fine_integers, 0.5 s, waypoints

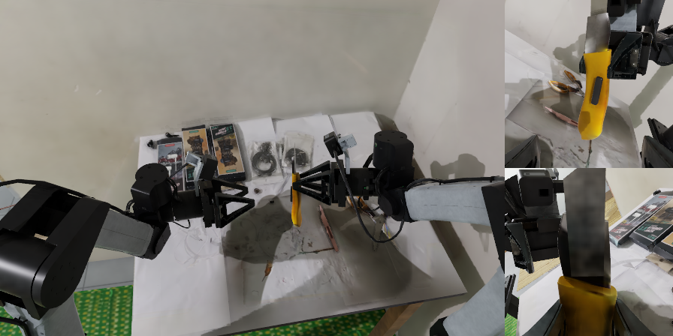R 331 -96 161, 21 96 -17, 82 -26 -51, 31. L 316 21 147, 12 -99 -6, -83 -13 55, 66. Camera -75 41 742, 61 -6 -79, -9 -100 0
33137,-9613,16067,-16749,-7295,-8990,3088,31601,2083,14690,15427,-7198,8443,6617

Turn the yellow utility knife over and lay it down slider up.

33951,-7200,18894,-15166,-7790,-8713,0,31816,39,14727,14331,-8028,8274,6574
